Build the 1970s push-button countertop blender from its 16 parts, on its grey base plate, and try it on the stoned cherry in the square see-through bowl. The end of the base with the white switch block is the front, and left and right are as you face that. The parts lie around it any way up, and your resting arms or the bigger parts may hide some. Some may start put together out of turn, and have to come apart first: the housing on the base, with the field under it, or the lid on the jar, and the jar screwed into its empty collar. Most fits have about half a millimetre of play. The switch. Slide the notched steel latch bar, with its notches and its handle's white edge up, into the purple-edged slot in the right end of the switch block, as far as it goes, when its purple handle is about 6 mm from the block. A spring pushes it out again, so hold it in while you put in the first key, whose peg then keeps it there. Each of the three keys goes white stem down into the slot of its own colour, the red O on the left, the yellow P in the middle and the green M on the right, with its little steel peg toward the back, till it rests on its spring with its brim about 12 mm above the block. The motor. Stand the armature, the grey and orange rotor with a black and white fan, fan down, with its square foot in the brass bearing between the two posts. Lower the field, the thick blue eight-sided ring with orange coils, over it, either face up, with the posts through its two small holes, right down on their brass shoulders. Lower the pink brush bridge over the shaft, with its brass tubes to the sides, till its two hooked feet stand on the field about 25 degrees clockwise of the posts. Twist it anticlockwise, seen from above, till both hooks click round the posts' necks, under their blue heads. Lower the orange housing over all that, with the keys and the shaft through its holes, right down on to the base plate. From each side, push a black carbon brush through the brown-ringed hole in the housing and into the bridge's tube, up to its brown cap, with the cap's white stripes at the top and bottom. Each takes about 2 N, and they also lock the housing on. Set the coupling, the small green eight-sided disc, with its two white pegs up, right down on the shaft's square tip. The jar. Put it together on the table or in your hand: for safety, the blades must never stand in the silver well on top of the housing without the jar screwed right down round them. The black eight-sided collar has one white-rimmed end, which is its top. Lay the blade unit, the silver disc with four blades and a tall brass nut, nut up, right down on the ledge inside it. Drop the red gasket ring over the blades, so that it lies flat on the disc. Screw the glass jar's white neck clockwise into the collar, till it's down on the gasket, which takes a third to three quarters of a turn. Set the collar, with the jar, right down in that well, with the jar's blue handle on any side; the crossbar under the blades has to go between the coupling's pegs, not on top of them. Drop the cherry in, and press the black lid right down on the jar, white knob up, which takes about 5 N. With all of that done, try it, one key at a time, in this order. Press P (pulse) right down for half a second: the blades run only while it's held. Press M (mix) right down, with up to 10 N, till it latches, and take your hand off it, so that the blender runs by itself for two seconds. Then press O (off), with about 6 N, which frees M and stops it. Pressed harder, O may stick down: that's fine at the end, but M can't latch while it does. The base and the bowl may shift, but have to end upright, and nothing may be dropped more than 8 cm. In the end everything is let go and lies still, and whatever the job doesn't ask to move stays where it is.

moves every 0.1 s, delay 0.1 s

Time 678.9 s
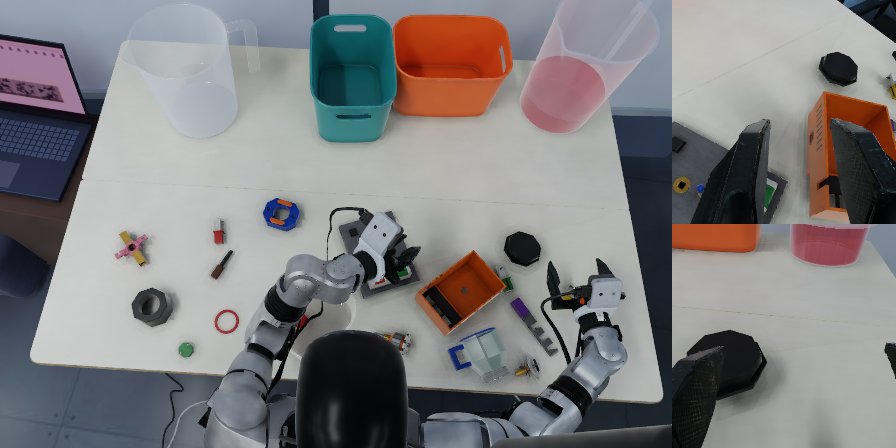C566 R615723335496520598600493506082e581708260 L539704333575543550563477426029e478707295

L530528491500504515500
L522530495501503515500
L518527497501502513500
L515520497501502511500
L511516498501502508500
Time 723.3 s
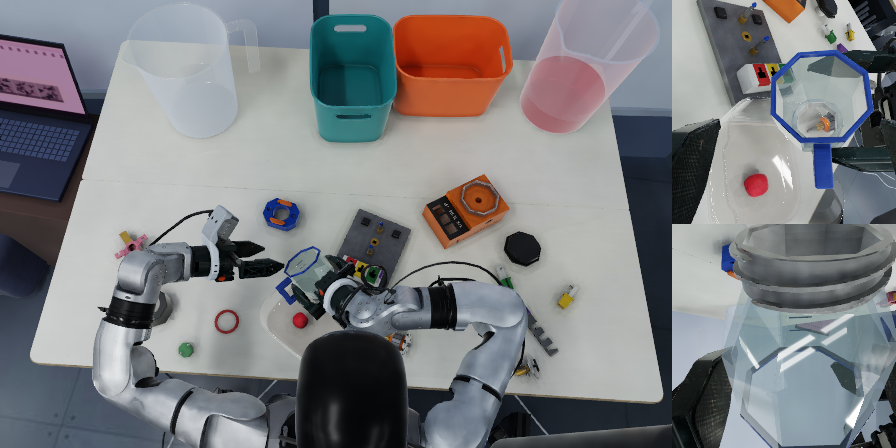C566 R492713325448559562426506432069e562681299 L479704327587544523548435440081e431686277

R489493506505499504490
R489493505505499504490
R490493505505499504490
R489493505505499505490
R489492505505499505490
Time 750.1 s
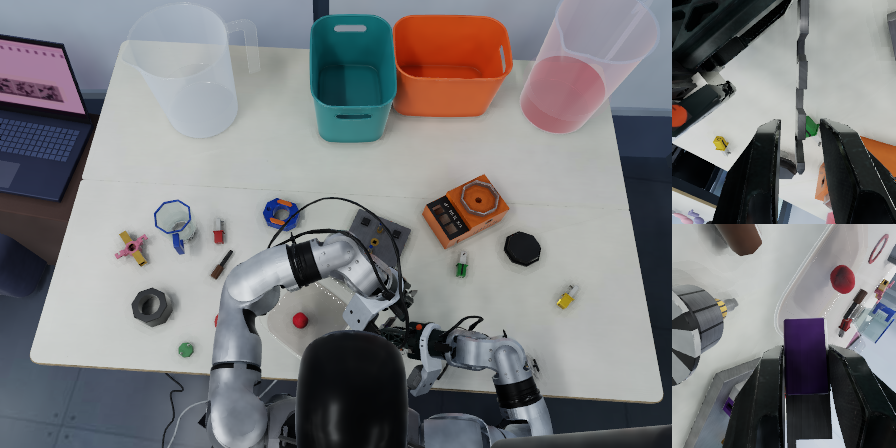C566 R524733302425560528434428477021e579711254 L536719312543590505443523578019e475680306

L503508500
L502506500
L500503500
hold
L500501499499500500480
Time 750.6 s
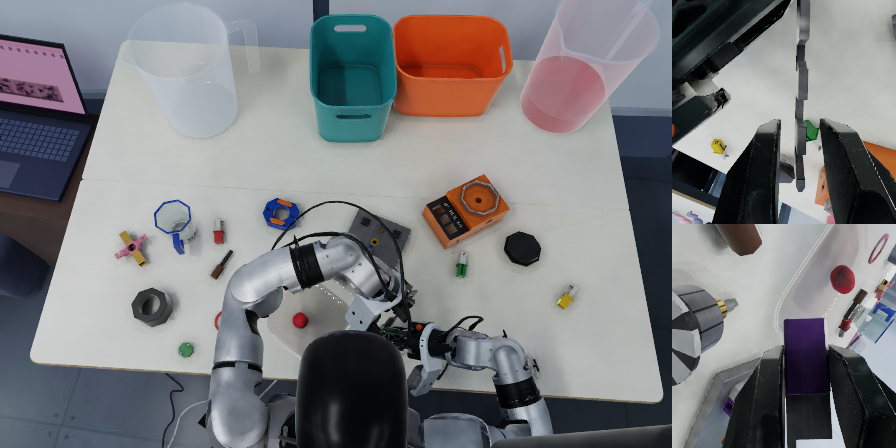C566 R524733302425560528434428477021e579711254 L537721312543590505442523578019e476681306

L500501500499500500480
L500501499499500500493
hold
hold
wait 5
R500500501501500500514
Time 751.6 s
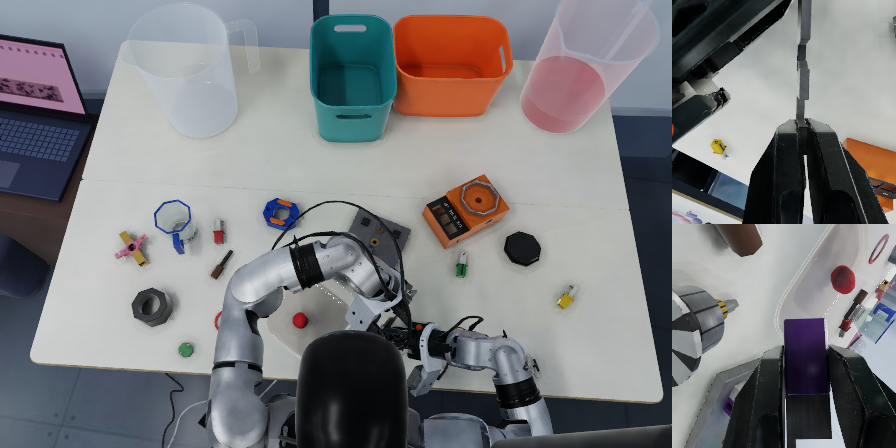C566 R524733302425560528434428477021e579711254 L537721312543590504442524578004e476681306

R500500501501500500511
R500500501500500500508
L501498500
L501498500
hold
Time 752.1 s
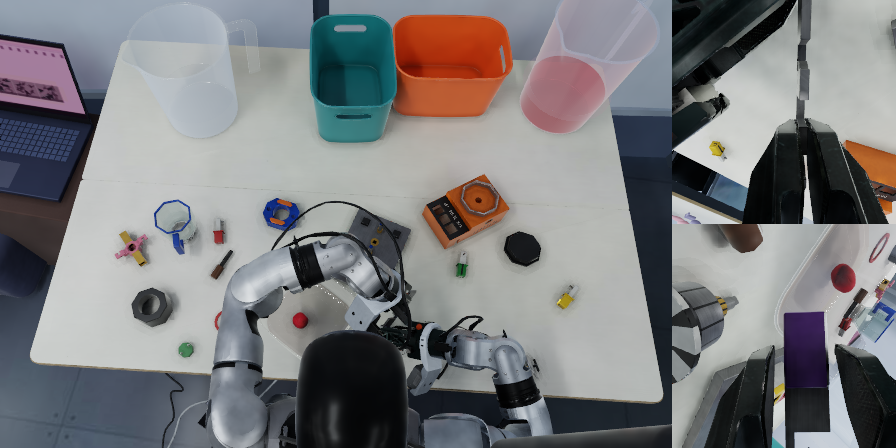C566 R524733302425560528434429477031e579711254 L536721312543590504442524578004e476681306

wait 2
R507493497
R515487494
R522481494501499500500
R524479495502499499500
R529484505503501494500 L500498500497494501496
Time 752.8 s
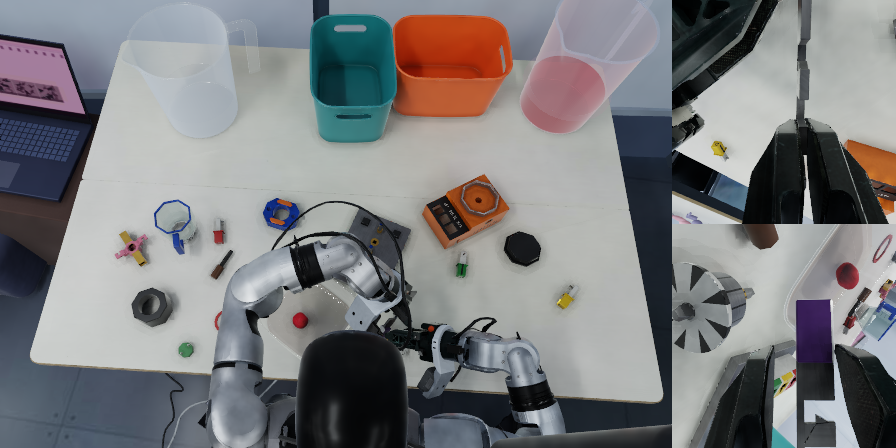C566 R532729300427563528431431476031e583706253 L537721312543590504442524578004e476681306

R533490515504503490500 L501497500494489502496
R527494516504503491500 L501498500493488502496
R526498521505505490500e507483506 L500501501492487503496
R529504528505507488500e506484508 L500502500491485503496
R527505529506508488500 L500502501492487502496
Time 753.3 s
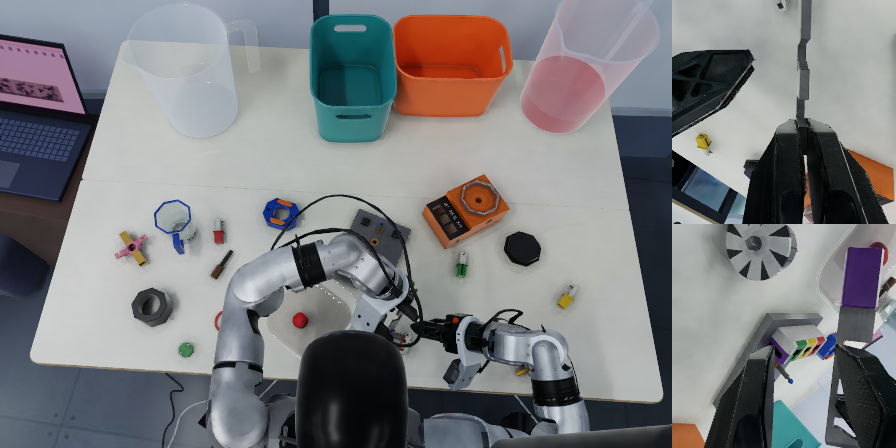C566 R542727306437570533423441476031e586700254 L537720312541591503431529567004e477680306

R523506530505509490500 L500502501492487502496
R525508533504511488500 L500503501492486503496
R525508534503512488500 L500503500492486503496
R526510534501513487500 L501503500492485503496
R526510535500514486500 L501504501492484504496
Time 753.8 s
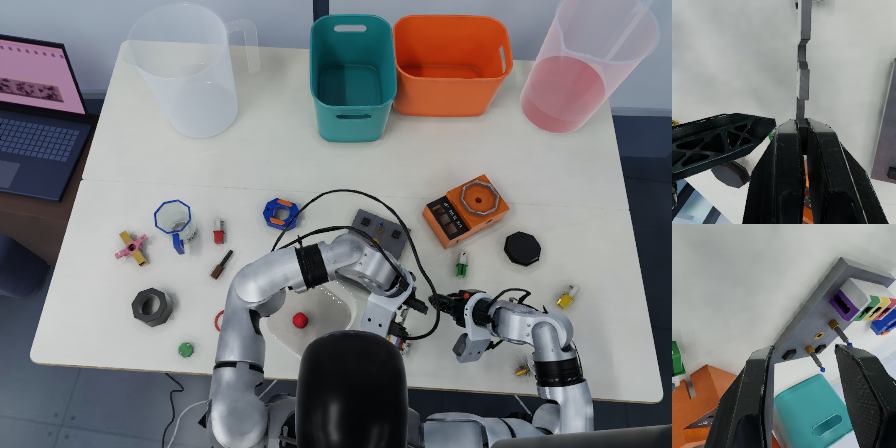C566 R552730320455577545411457485031e586696262 L538719312537593500417533546004e477681306

R523508529500512488500 L501504500493487503496
R524509527498513486505 L500505501492485503496
R524509530498514484505 L500505501491482504496
R525507533497515482500 L501507500489479505496
R525508529495514481500 L501508500489479505496
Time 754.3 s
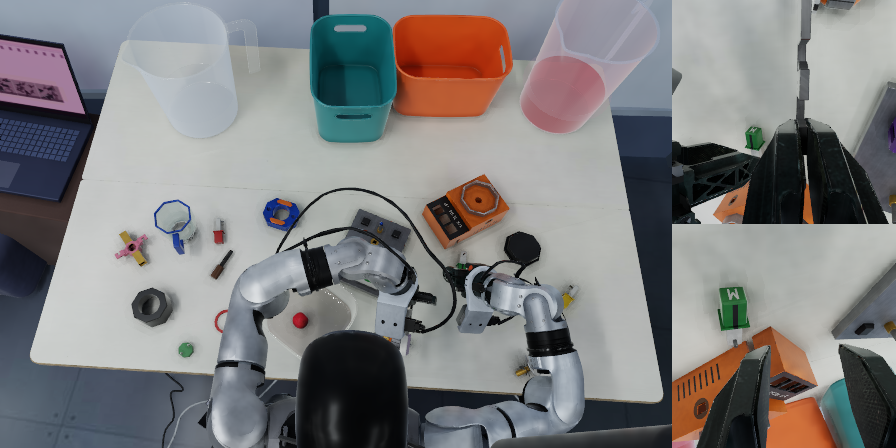C566 R561732332479585549403476500035e584695271 L539720312533594498409533524004e479681305

R524509526494513481500 L500509501490479504496
R524512524494512481500 L499510501490478504496
R520510514496508486500 L499511501490478505496
R515505506498505492500 L501511498490479505496e505498500
R509499502500502496500 L500513499490479504496e505497500
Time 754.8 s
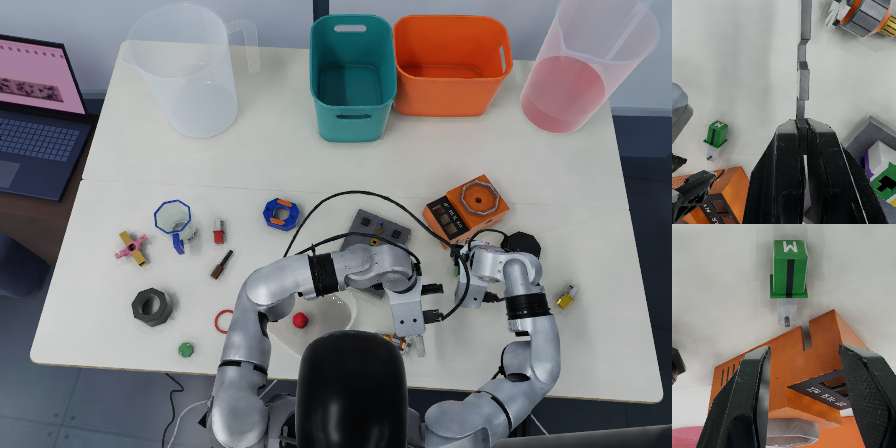C566 R568736341505590543401498515035e578694283 L540723312529595493405528490004e481683305

R505497503 L499514501490479504496
R503496504 L498515500490479504496
R503495504 L499515500490479504496
R502496504 L498517500490478504496
R501497502 L498517500490478504496
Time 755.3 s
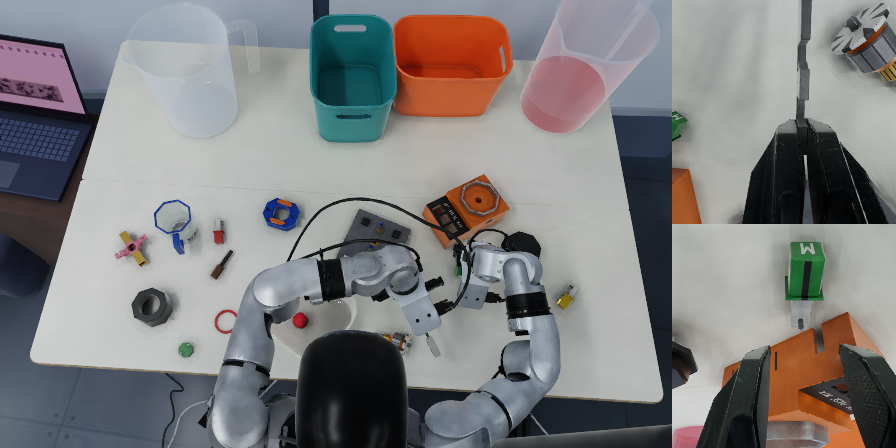C566 R570737342508590542401501516035e578694283 L541728312527596487411519458004e483684304

R501498502 L497519500490478504496
R499499501 L497520500490479504496
L497522499490479504496
L497523499490480504496
L497516500493486503496
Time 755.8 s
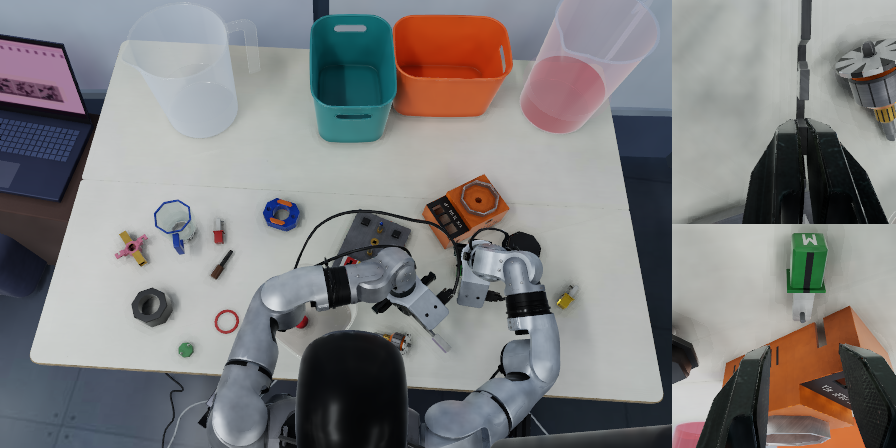C566 R570736342508590543401501517035e578694283 L541736311527594481429506430004e485688303

L497515501496491502496
L498515501498494501496
L498516499498495501496
L498512500499497502496
L498511500
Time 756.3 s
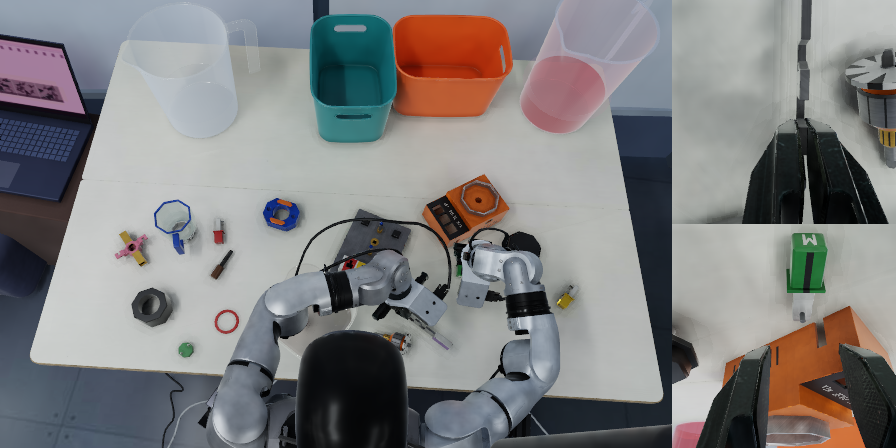C566 R570736342508590543401501517035e578694283 L540741311528593478439500421004e486692302

L498511500
L498512499
L497512500
L497512500
L498509500
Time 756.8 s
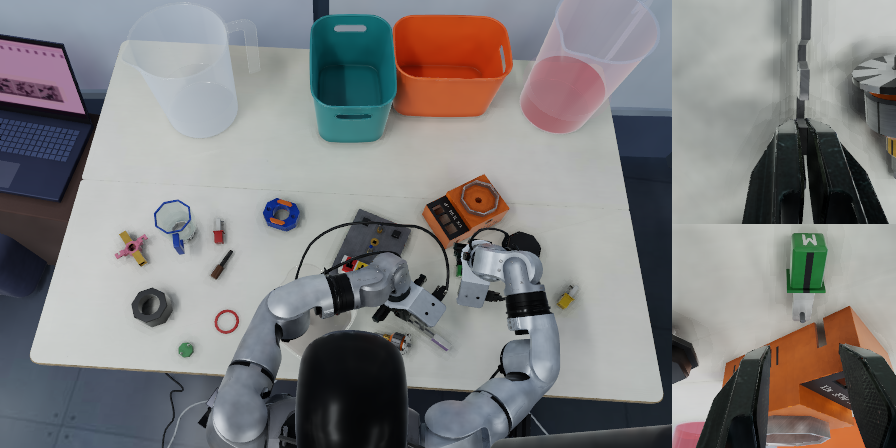C566 R570736342508590543401501517035e578694283 L540745311528593477440498420004e487694301

L498506500
L498505500
L498504499
L498504500
L498504499
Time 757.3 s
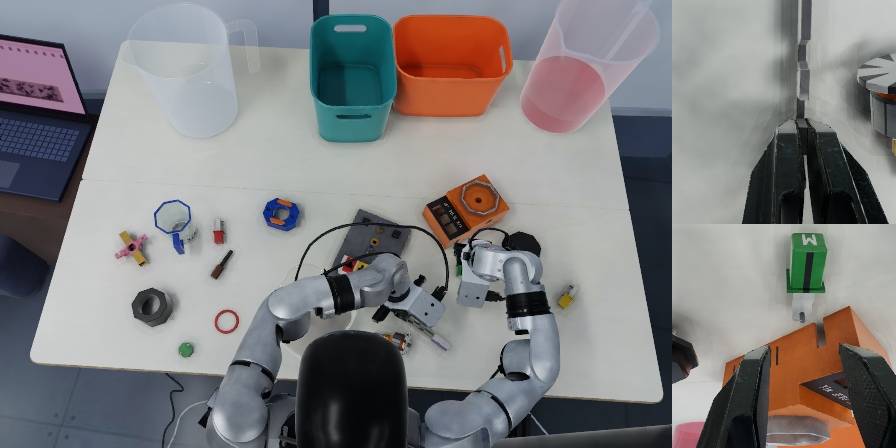C566 R570736342508590543401501517035e578694283 L540746311528593478440499420004e487694301

L498503500
L499502499
hold
hold
hold
